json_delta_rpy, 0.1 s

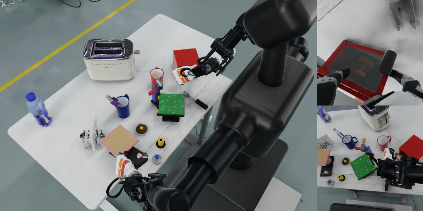R 417 -205 64, 27 -62 -74, 53 73 -42, 56, tips -16 93 204, -18 171 212, -23 117 143, -43 121 142, -62 127 142. L 285 331 160, 12 -87 -49, 93 27 -25, 65, tips 0 104 184, 6 193 188, 14 135 130, 34 139 128, 53 146 128. Camera -84 644 1135, 37 -46 -81, -78 -63 0

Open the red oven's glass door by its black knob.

{"right": {"position": {"x": -11.1, "y": 1.2, "z": -0.2}, "rotation": {"roll": -0.1, "pitch": 0.2, "yaw": 2.6}, "grip": 0.59}, "left": {"grip": 0.74}}
